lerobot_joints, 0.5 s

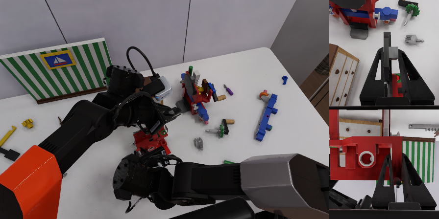R joints 67 115 -81 17 -40 -142, 275 41 109, 75 19 -63, -25 97 0, 11. L joints -42 120 -106 28 -26 26, 345 -64 159, 18 -75 -64, -97 -23 0, 17. Camera 58 25 663, 51 -13 -85, -26 -97 0
{"right_j1.pos": 67.2, "right_j2.pos": 115.0, "right_j3.pos": -80.8, "right_j4.pos": 17.1, "right_j5.pos": -39.7, "right_j6.pos": -142.2, "right_grip.pos": 12, "left_j1.pos": -41.9, "left_j2.pos": 120.0, "left_j3.pos": -105.9, "left_j4.pos": 28.4, "left_j5.pos": -25.6, "left_j6.pos": 26.0, "left_grip.pos": 18}

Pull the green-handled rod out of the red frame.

{"right_j1.pos": 67.2, "right_j2.pos": 115.0, "right_j3.pos": -80.8, "right_j4.pos": 17.1, "right_j5.pos": -39.7, "right_j6.pos": -142.2, "right_grip.pos": 0, "left_j1.pos": -40.9, "left_j2.pos": 117.5, "left_j3.pos": -101.0, "left_j4.pos": 26.2, "left_j5.pos": -26.4, "left_j6.pos": 26.9, "left_grip.pos": 0}
